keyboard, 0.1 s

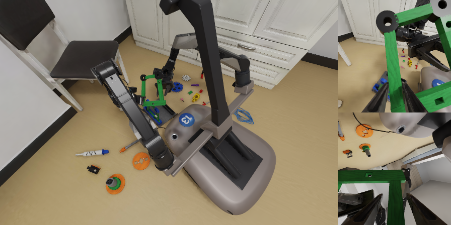R -42 660 543, -23 -4 -97, 90 -38 -20, 46. L -163 699 556, 45 60 66, 88 -18 -43, 24. Camera 1061, 0 85 53, 100 0 0

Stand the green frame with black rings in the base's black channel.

R> a1 s2 L> x24
